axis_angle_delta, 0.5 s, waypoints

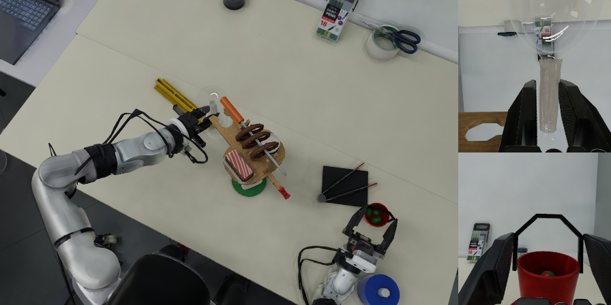R 362 -283 152, 86 -3 50, -4 -100 1, 59. L 416 142 155, 88 -34 -31, 35 94 -3, 16. Camera 106 -58 940, 29 14 -95, 45 -89 0

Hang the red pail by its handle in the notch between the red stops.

right position: -0.2 -0.3 0.6; rotation: 0.39 -0.88 -0.26 1.6; gripper: 4.9
left position: 0.0 0.0 0.0; gripper: 0.0
